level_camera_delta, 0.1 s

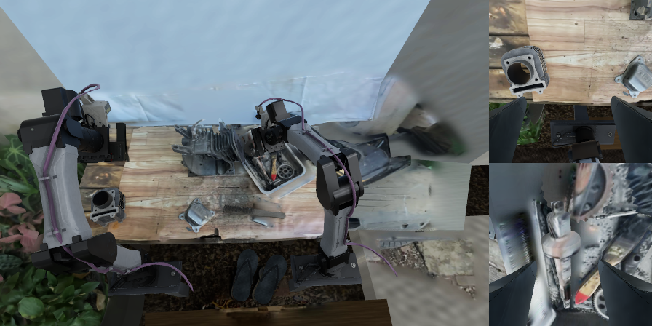R 75 845 547, -37 86 34, 88 21 42, 63. L -381 623 382, -2 88 48, 100 0 4, 87. Camera 925, 0 86 51, 100 0 0

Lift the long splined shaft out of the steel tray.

R495505498498499502499
